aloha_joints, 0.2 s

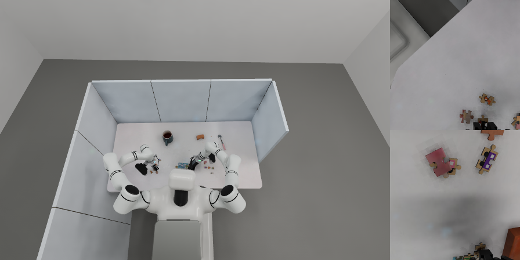R joints 53 107 -130 -40 -87 -64 -75, 308 -34 12, -17 47 -87, -98 -4 17, 0. L joints -46 -82 145 85 111 70 -12, 297 224 34, 0 0 -100, 65 76 -1, 14. Camera -163 -49 1430, 50 -2 -87, 0 -100 2
[-0.800, -1.427, 2.535, 1.475, 1.946, 1.215, -0.215, 0.22, 0.931, 1.862, -2.277, -0.701, -1.512, -1.123, -1.306, 0.00]

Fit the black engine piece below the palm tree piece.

[-0.922, -1.498, 2.552, 1.484, 1.937, 1.261, -0.117, 0.14, 0.931, 1.862, -2.277, -0.701, -1.512, -1.123, -1.306, 0.00]
